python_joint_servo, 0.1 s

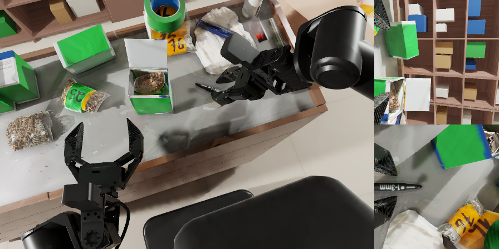R joints -36 -49 37 -124 -69 76 -7, 422 -117 31, 33 42 -84, 77 -63 -1, 36. L joints -50 78 -107 -142 38 -24 65, 386 162 166, 97 -21 -10, -21 -98 3, 95. Camera 153 49 745, 26 -8 -96, -29 -96 0
right.servo_j([-0.635, -0.862, 0.640, -2.159, -1.209, 1.322, -0.127])
right.gripper.move(0.036)
left.servo_j([-0.878, 1.360, -1.875, -2.479, 0.662, -0.418, 1.139])
left.gripper.move(0.095)

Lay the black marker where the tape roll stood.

right.servo_j([-0.656, -0.875, 0.715, -2.132, -1.170, 1.268, -0.107])
right.gripper.move(0.031)
